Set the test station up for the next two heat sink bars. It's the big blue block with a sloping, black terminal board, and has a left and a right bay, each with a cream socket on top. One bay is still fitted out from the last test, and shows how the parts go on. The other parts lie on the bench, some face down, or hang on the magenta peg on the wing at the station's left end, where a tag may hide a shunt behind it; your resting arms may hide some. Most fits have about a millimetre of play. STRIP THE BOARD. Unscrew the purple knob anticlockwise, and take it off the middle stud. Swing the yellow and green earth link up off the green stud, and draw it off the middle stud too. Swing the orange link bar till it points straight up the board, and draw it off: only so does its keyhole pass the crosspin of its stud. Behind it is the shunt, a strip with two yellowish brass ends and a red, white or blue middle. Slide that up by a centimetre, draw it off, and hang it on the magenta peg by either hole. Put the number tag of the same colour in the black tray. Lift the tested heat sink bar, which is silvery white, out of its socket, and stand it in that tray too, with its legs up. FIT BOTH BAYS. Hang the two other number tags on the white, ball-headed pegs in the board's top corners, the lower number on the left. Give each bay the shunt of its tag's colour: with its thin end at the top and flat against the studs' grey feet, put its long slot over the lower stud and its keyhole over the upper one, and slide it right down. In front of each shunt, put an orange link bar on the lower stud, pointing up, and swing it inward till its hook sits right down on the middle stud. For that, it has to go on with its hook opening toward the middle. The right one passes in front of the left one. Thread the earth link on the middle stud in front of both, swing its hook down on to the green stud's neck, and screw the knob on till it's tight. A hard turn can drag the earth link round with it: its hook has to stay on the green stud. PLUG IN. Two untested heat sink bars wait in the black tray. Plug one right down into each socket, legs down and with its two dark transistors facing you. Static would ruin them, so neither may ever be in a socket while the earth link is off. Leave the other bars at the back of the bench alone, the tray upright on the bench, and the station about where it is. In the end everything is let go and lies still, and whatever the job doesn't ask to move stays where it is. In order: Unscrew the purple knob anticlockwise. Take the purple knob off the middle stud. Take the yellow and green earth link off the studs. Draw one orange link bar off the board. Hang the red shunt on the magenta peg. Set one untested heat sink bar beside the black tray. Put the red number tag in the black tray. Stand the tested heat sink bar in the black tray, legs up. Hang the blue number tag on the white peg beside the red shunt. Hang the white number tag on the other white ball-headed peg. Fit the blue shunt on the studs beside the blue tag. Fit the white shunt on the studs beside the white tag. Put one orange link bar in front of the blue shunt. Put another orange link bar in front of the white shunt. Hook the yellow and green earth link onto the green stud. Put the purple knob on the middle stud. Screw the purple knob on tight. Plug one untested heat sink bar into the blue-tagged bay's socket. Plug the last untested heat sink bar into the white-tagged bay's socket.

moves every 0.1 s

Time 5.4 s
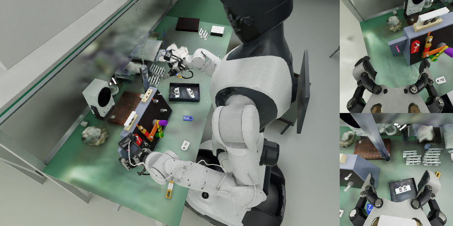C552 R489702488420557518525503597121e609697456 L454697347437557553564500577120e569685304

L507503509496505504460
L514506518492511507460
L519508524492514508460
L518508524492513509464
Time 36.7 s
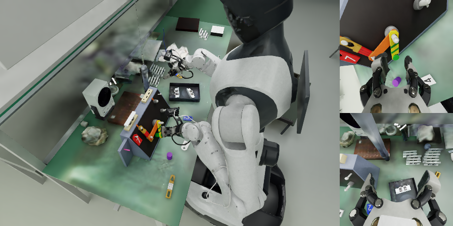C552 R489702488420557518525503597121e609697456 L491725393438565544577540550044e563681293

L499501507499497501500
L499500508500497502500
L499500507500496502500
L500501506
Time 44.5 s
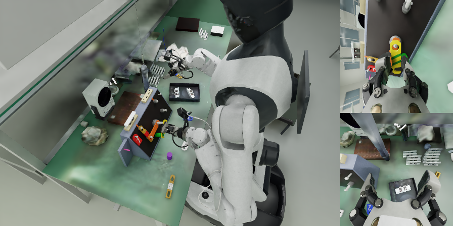C552 R489702488420557518525503597121e609697456 L489720394428544553559579515025e552675284

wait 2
L501498485498501493490
L501495470497502487490
L498492476498501492490
L498495476498501491490
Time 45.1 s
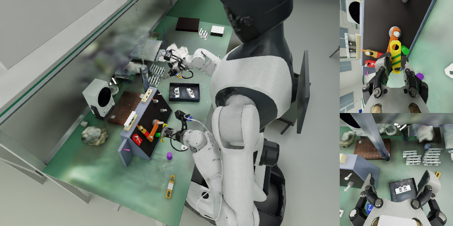C552 R489702488420557518525503597121e609697456 L490719385436556552571570512025e549668277

L499499469497501485490
L496496477497501491490
L494498478497500491490
L496504470496500485490
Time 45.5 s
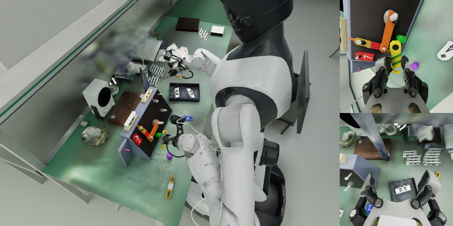C552 R489702488420557518525503597121e609697456 L490720375449570550583555509025e544657270

L493500478497501493490
L492502479496500493490
L494509471495499485490e488475492
L491505479496500492490
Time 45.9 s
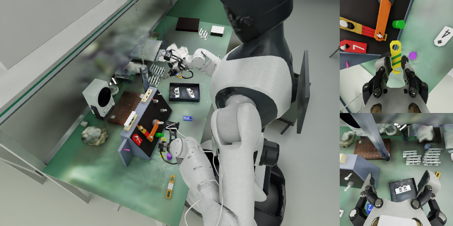C552 R489702488420557518525503597121e609697456 L488722365461580546591541506025e538646265

L488507479496499493490
L491514473495498486490
L488510478495498492490
L487511480496498493490
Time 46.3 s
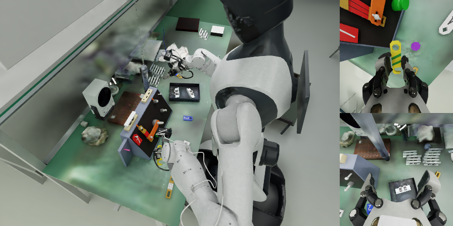C552 R489702488420557518525503597121e609697456 L485727357473587541596527506025e534642265

L488516476495498487490
L485513479495498491490
L484514481496498493490
L487518480496497490490
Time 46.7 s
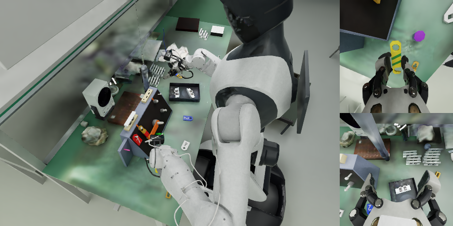C552 R489702488420557518525503597121e609697456 L482733348486593534599512507025e530643266

L485517480495497491490
L487513487496498493490
L489511490497498495490
L491510493498498496490
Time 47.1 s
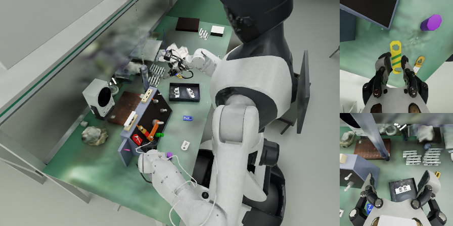C552 R489702488420557518525503597121e609697456 L477739342495596528600503509025e528647268

L493508494499498496490
L495506496499498497490
L495505496499499498490
L497504498500499497490
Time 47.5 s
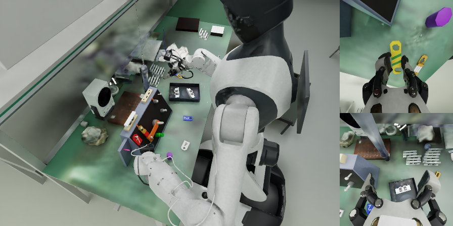C552 R489702488420557518525503597121e609697456 L476741340498596526599499511025e527650270

L497504497
L497504498499499498490
L497505498
L497503499
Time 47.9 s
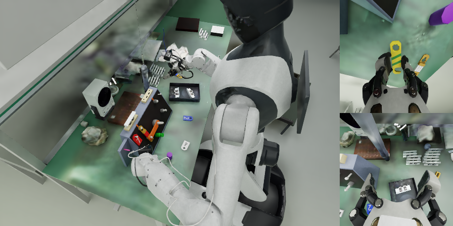C552 R489702488420557518525503597121e609697456 L475743339501597525599496512025e526652271

hold
hold
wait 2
L500502501
L500505501
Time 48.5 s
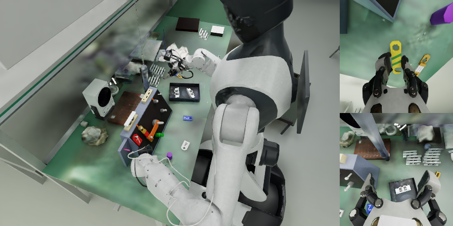C552 R489702488420557518525503597121e609697456 L475744338500597525599496512025e526652271

L499506501
L499506501501500501490
L499503501
L501504500
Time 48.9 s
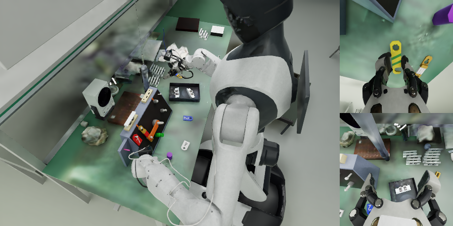C552 R489702488420557518525503597121e609697456 L474746339500597526599497511025e527654272

L500506500501500500490
L501507501
L500506501501500501490
L500503501
